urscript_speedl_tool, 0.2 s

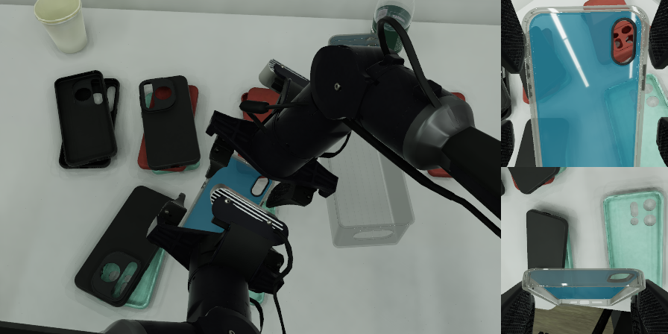R -8 534 292, -44 90 5, 86 44 -27, 74. L -38 570 254, -5 59 80, 86 43 -26, 98. Camera 691, 0 86 50, 100 0 0

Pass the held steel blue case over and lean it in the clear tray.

speedl(in_tool([0.000, 0.000, 0.000, 0.00, 0.00, 0.00]), a=5) # right
rq_move(92) # right
speedl(in_tool([-0.006, -0.042, -0.094, 0.03, -0.13, -0.07]), a=5) # left
rq_move(1) # left
